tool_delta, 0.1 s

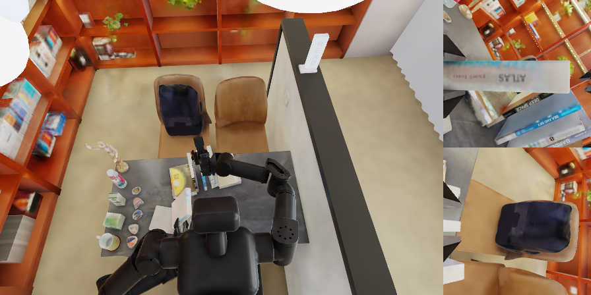R -157 1187 647, -28 64 71, 95 7 32, 32. L -248 1346 302, -17 15 97, 86 50 7, 30. Camera 1480, -2 87 49, 100 2 0

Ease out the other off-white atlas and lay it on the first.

R500500500500500500499 L487474495498502510470
